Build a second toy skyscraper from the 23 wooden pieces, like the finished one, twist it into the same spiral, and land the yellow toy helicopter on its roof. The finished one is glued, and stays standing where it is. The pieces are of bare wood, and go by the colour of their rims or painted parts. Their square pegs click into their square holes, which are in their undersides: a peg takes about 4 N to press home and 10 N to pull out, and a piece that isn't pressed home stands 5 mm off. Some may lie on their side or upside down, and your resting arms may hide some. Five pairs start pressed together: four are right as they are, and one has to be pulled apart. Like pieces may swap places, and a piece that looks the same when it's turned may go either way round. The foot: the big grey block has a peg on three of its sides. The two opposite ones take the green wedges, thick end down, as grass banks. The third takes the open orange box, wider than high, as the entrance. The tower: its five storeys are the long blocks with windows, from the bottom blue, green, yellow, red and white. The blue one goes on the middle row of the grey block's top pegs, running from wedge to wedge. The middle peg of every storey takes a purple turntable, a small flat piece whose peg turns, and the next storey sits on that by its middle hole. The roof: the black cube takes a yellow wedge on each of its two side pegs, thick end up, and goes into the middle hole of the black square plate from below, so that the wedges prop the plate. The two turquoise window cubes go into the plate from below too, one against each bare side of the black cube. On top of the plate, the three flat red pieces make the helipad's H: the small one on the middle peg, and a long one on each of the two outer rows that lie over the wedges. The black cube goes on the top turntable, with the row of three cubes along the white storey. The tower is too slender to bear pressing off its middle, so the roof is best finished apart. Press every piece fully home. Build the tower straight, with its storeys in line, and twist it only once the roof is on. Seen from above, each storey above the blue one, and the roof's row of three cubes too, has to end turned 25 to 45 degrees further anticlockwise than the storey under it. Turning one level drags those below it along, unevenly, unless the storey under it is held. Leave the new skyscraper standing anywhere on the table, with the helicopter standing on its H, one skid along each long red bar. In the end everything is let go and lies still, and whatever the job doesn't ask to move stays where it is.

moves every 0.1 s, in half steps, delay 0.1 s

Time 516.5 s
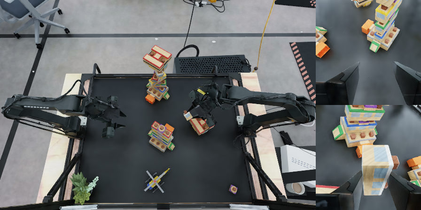C566 R537716330429567479445466576031 L461707322570572499499499400046

R497490480496494507490
R500498496
hold
hold
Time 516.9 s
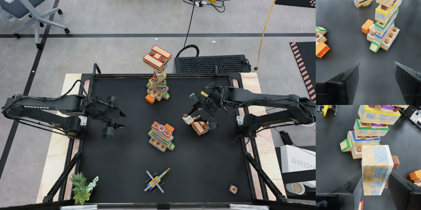C566 R537715327428565476444466575031 L461707322570572499499499400046

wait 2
R498508487497496501490
R497522451488488500490
R501538402475476500490
R517550364465466497490
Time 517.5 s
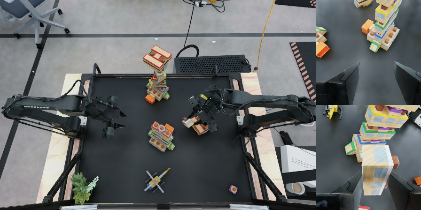C566 R537719318430562465438471573031 L461707322570572499499499400046

R539556346462460495490
R562556349462458491490
R575550368466460486490
R573540399474468486490
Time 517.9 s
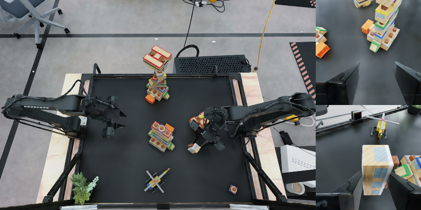C566 R548730289447553433419493558031 L461707322570572499499499400046

R551524439484480491490
R522508476493492496490
R506502494
hold
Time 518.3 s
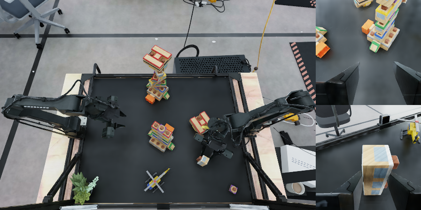C566 R555733281455550426414500552031 L461707322570572499500499400046

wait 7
R499510502
R500516500
R499518502
R500516500
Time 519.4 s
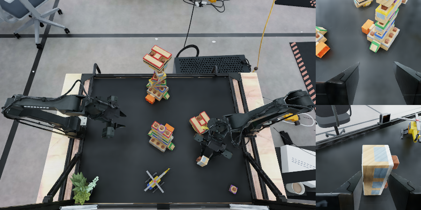C566 R555735281455550426414500552031 L461707322570572499499499400046

R502512501
R503508499
R500510500
R500510500
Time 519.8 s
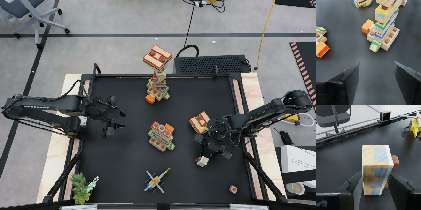C566 R555736281455550426414500552031 L461707322570572499499499400046

R502508501
R500506500
R501506498
R502508501
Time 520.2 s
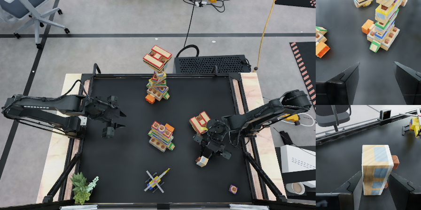C566 R554737281455550426414500551031 L461707322570572499499499400046

R502504501
R502504501
R502504501
R503504499
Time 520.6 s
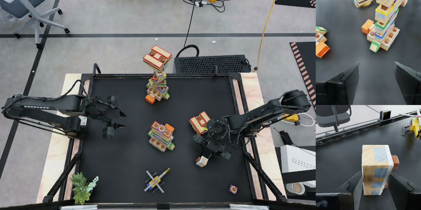C566 R554737281455549425414500551031 L461707322570572499499499400046

R502504501
R504506502
R502504501
R502506501
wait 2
R504504500
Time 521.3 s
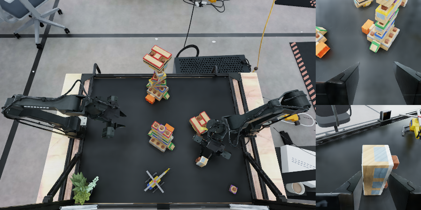C566 R554737281455549425414500551031 L461707322570572499499499400046

R502504501
hold
hold
R502504501500498500515
R502502501500500500515
R502504501501500498514
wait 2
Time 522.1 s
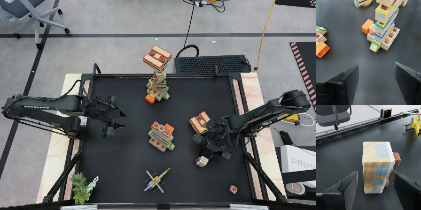C566 R555738281456550426414501551046 L461707322570572499499499400046

hold
hold
R504490509
R510484519
R521476532
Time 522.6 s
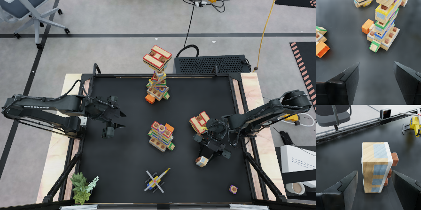C566 R556737283456550425414501551046 L461707322570572499499499400046

R525476538
R522478535
R513488518
R510490515
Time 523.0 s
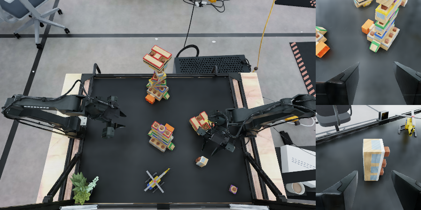C566 R559733289456550425414501551046 L461707322570572499499499400046

R509488516
R511488517
R508492514
R508492511
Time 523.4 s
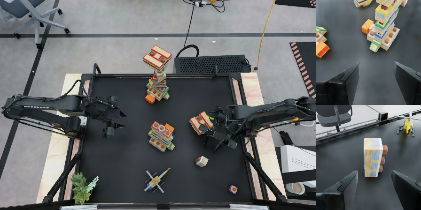C566 R561731292456549425414501551046 L461707322570572499499499400046

R505494507
R505494507
R504494509
R504494509
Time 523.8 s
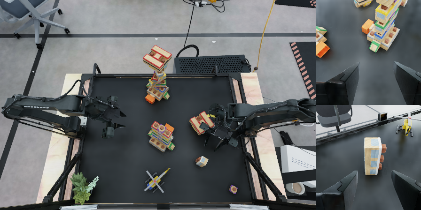C566 R562730294456549425414501551046 L461707322570572499499499400046

R505496507
R503496504
hold
hold
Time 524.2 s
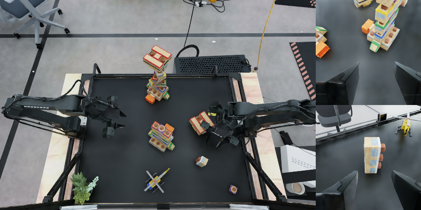C566 R563729295456549425414500551046 L461707322570572499499499400046

hold
hold
R498500499502500501500
R494498499506496501500
R489494499513490500500
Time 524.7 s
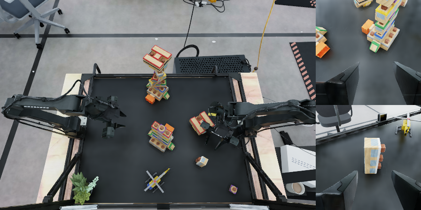C566 R562728295456550426414500551046 L461707322570572499499499400046

R486492497520484502500
R482490495525476504500
R480488491529470505500
R479490489532464504500
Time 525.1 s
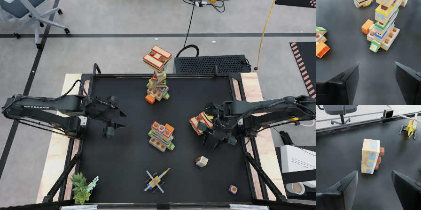C566 R559726294466561428407490535046 L461707322570572499499499400046

R479492489535458503500
R481494485537452504500
R480492482536446506500
R481494481537442504500
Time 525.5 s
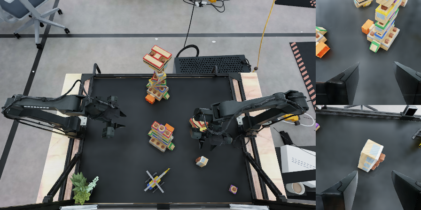C566 R554725291486577437401483500046 L461707322570572499499499400046

R485496478535438503500
R486498479533436502500
R490498481530434503500
R494500481527436501500
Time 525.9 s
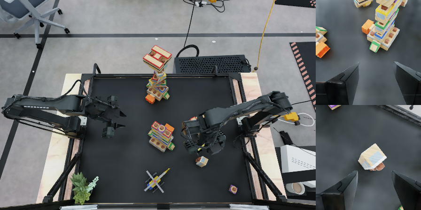C566 R552725286509589455412486454046 L461707322570572499499499400046

R496500482523438499500
R497500485521444495500
R499500486518450496500
R500500488514460496500
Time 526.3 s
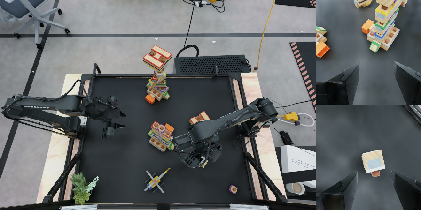C566 R551725283525594475437495422046 L461707322570572499500499400046

R502500492508470498500
R502500496505482498500
R501500498503492499500
hold
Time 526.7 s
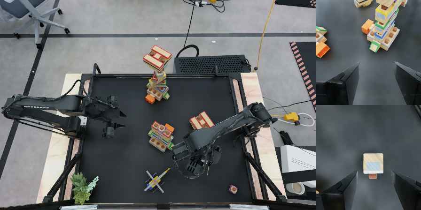C566 R551725282528594482449499414046 L461707322570572499500499400046

hold
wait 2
R505530498
R510560494
R510552494
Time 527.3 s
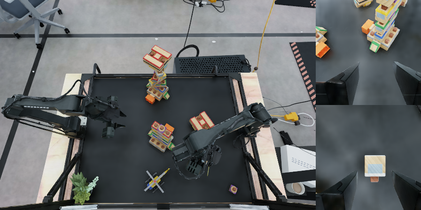C566 R552730281529594483449499414046 L461707322570572499499499400046

R510548494
R510558494
R505542496
R502524496
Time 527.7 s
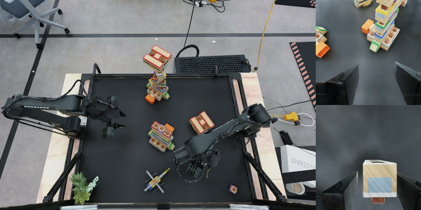C566 R553740280528594483450499414046 L461707322570572499499499400046

R504518497
R505518498
R503512499
R503504499501500498460
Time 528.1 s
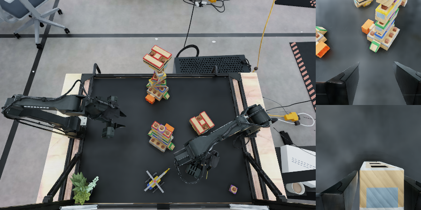C566 R554743280528594483450499414046 L461707322570572499500499400046

R501502498500500500460
R498500499500500500467
R500500500500500500470
R501498498500498500470
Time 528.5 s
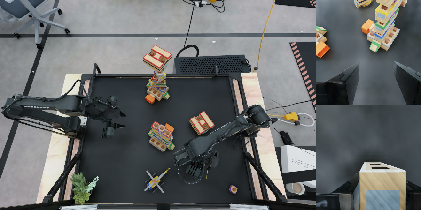C566 R554743280529594483449500414031 L461707322570572499500499400046

R501500498500500500470
R501486498
R500474500
R500450500
R503436499
R503454499
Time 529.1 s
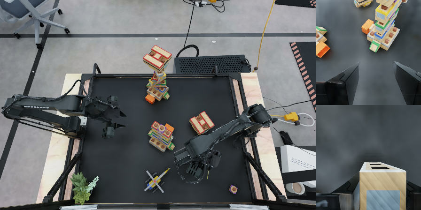C566 R554735280529594483449500414031 L461707322570572499500499400046

R503486499
R500500500
hold
hold
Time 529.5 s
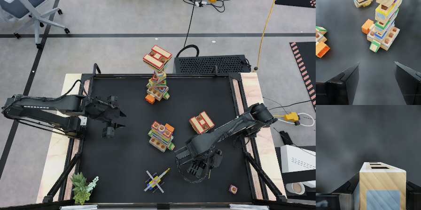C566 R554733280528594483449499414031 L461707322570572499500499400046

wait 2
R493498501502498505490
R471492503505494521490
R442480507508490543490
R413460509513488564490
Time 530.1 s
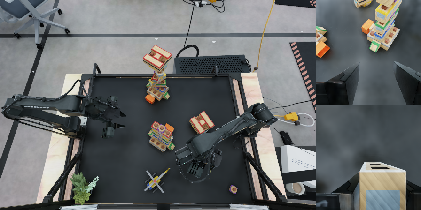C566 R549731280516598486453495412031 L461707322570572499500499400046

R397436510516490575490
R387404511518496585490
R391374511516502588490
R406356513514508587490
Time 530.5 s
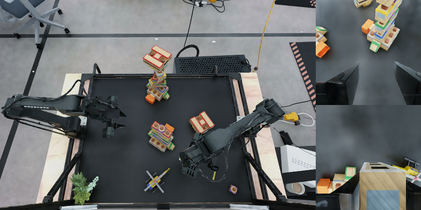C566 R527714282462592497463481409031 L461707322570572499500499400046

R428348520511516581490
R452358522506516569490
R473386520502514551490
R488426514500510530490
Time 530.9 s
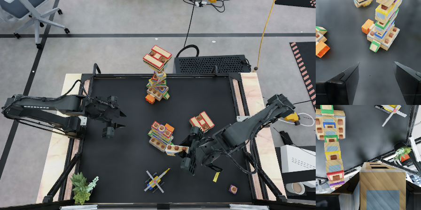C566 R516687285423564506467469411031 L461707322570572499500499400046

R495472504500504512490
R498492504
hold
hold
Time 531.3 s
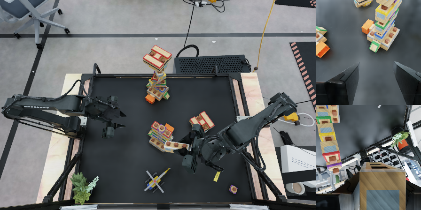C566 R515684286420560508467467411031 L461707322570572499500499400046

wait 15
R490500510505504503490
R466502536519512511490
R442508569537524516490
R434510596549534518490
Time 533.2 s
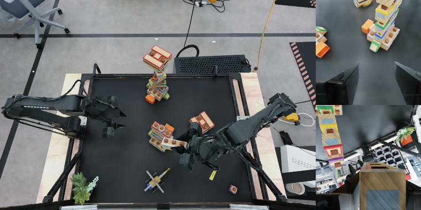C566 R509684293418553521462476410031 L461707322570572499500499400046

R447510606553538515490
R464510592545536509490
R483506561529524505490
R494504524512510502490
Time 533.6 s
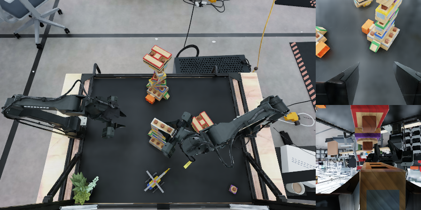C566 R501686311422535553444499417031 L461707322570572499500499400046

R497502505
hold
hold
hold
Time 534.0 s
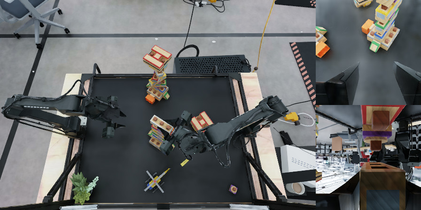C566 R501686312423534554443501418031 L461707322570572499500499400046

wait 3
R502508501
R502516501
R500518500
R499514497
R500510500
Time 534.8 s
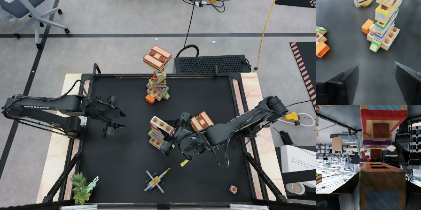C566 R501689312422533554443501418031 L461707322570572499500499400046

R502510501
R500510500
R500510500
R500512500
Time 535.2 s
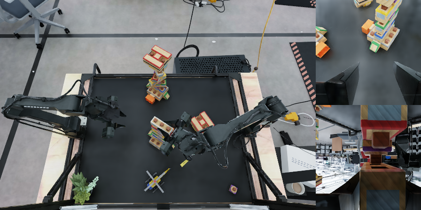C566 R501690312422533554443500418031 L461707322570572499500499400046

R499510497
R500512496
R500512500
R500514500
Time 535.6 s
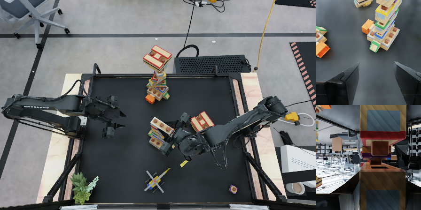C566 R501692311422533554443500418031 L461707322570572499500499400046

R499516497
R501516498
R499516497
R500514500
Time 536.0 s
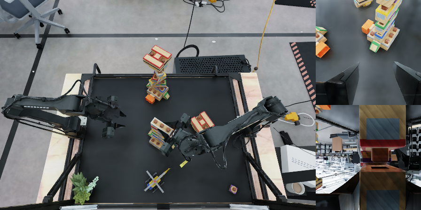C566 R501693311422532554443499418031 L461707322570572499500499400046

R499512502
R501514498
R501510498
R500512500
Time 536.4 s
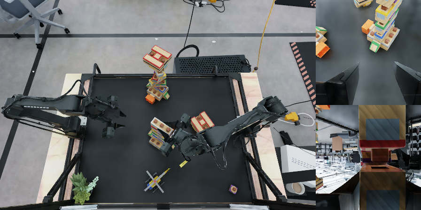C566 R501693311422532554443499418031 L461707322570572499500499400046

R501506503
R501502498
R500500500
R499496502
hold
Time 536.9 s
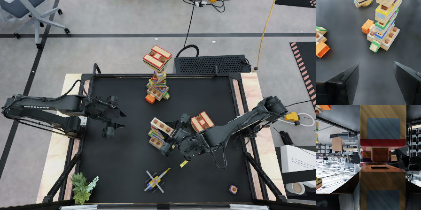C566 R501693311422533554443500418031 L461707322570572499500499400046

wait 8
R501504498
hold
hold
hold
hold
hold
R500502500498502499515
R500500500500502500515
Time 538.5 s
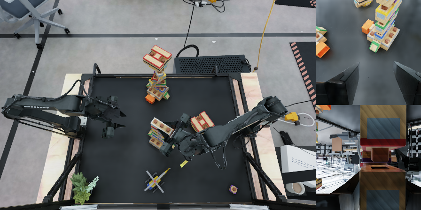C566 R501693311423534554443500418032 L461707322570572499499499400046

R499502502500502500514
hold
hold
hold
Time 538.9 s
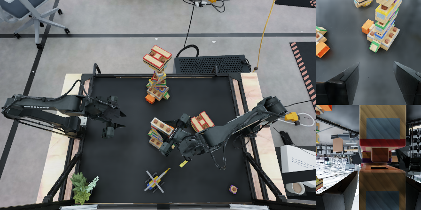C566 R501693312423534554442500418045 L461707322570572499499499400046

hold
R510494490
R522492485502498501500
R536484476
R539484474
R536484476
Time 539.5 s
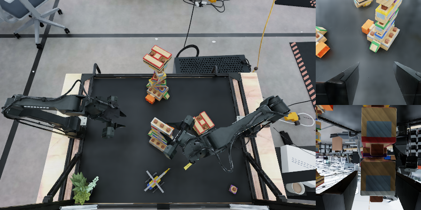C566 R507690307422533554443501418045 L461707322570572499499499400046

R520492488
R516488488
R517492489
R519490485
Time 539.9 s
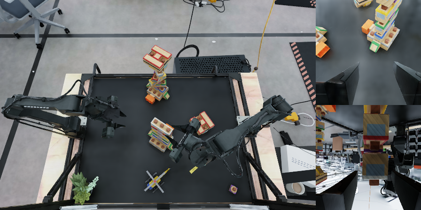C566 R511689304422533554443501418045 L461707322570572499499499400046

R515494490
R513494493
R509494496
R508494493
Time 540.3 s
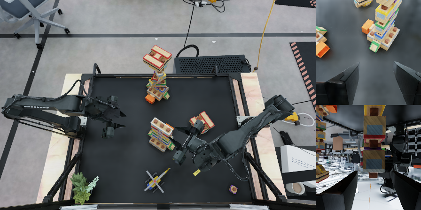C566 R514688303422533554443501418045 L461707322570572499499499400046

R508498493
R508494493
R507494495
R505496496
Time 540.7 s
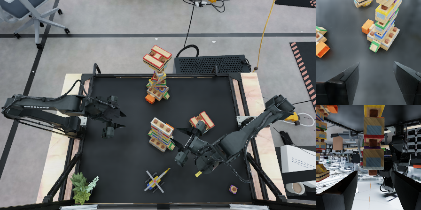C566 R515687302423533554443501418045 L461707322570572499499499400046

hold
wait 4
R499502497498498499500
R498512492497494494500
R495528484495490488500
